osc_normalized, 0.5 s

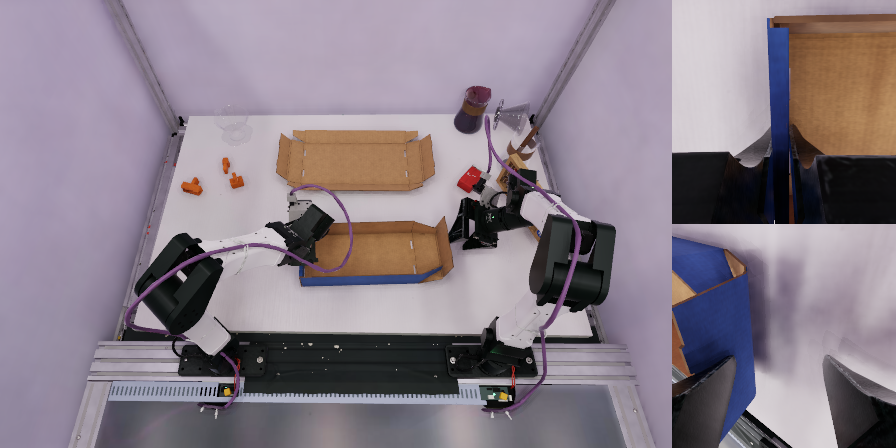R 286 -264 49, 24 59 -77, 7 -80 -59, 68. L 260 134 20, 53 3 -85, 3 -100 -2, 8. Camera -179 25 966, 49 2 -87, 1 -100 -2

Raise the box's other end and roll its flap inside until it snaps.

[0.003, 0.017, 0.004, 0.035, 0.008, -0.011, -0.63, 0.000, 0.000, 0.000, 0.000, 0.000, 0.000, 1.00]
